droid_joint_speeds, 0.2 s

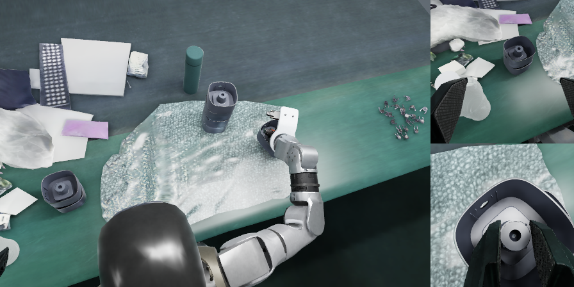R joints -16 -64 -17 14 78 60 -26, 299 -407 110, 59 -32 -74, -46 -89 1, 24. L joints 36 63 101 -37 -58 84 -63, 162 282 272, 76 -29 -58, -35 -94 1, 82. Camera 2 -4 865, 37 -26 -89, -32 -94 14

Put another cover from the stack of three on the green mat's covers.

[0.21, 0.09, -0.08, -0.62, 0.22, 0.12, -0.14, 1.00, 0.00, 0.00, 0.00, 0.00, 0.00, 0.00, 0.00, 0.00]
